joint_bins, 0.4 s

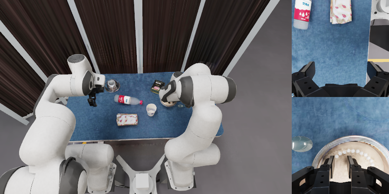R joints -8 16 6 -145 -6 161 139, 457 -254 41, 0 0 -100, 1 100 0, 22. L joints 1 -40 0 -153 0 112 46, 333 252 318, -1 0 -100, -100 0 1, 85. Camera -171 -18 1139, 52 -3 -85, -4 -100 1

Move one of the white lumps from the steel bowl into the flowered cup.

129 133 127 129 126 132 129 66 128 128 128 128 128 128 128 255
